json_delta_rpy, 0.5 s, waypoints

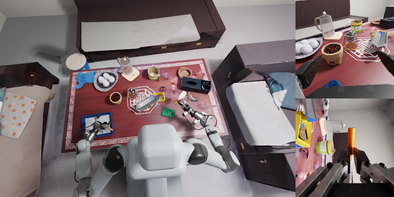R 431 -258 230, 72 70 5, 1 -7 100, 12. L 338 372 218, 82 -51 -26, -53 -85 0, 100. Camera 0 40 1411, 37 -2 -93, -7 -100 0

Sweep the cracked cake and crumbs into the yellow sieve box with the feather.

{"right": {"position": {"x": -4.0, "y": -78.6, "z": -9.5}, "rotation": {"roll": -31.6, "pitch": -20.8, "yaw": 9.2}, "grip": 0.00}, "left": {"position": {"x": 0.0, "y": 0.0, "z": 0.1}}}
